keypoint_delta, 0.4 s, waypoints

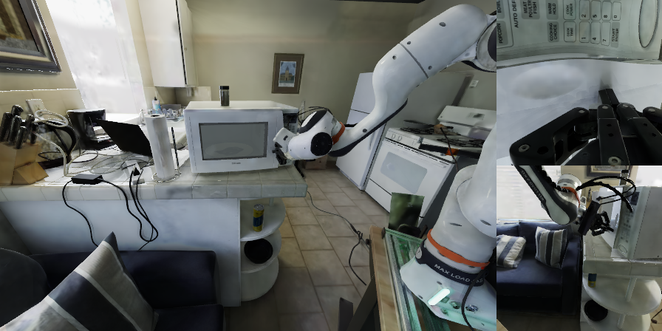R 134 287 799, -26 40 88, 11 92 -39, 2. Camera 982, 1 41 91, 100 -2 0

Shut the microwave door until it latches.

R476496530496498499495490503
